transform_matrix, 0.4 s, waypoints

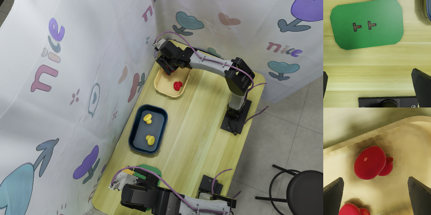R 396 -321 85, 45 -20 -87, -36 -93 3, 67. L 282 274 313, 49 1 -87, -1 -100 -1, 87. Camera 234 183 1348, 9 -22 -97, -93 -38 0
right matrix: 0.814 -0.362 0.455 0.396 -0.301 -0.932 -0.203 -0.321 0.497 0.029 -0.867 0.085; gripper: 0.067
left matrix: 0.869 -0.006 0.495 0.282 -0.011 -1.000 0.008 0.274 0.495 -0.013 -0.869 0.313; gripper: 0.087

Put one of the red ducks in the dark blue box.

right matrix: 0.864 -0.001 0.503 0.403 -0.002 -1.000 0.001 -0.316 0.503 -0.002 -0.864 0.084; gripper: 0.068
left matrix: 0.869 -0.006 0.495 0.282 -0.011 -1.000 0.008 0.274 0.495 -0.012 -0.869 0.313
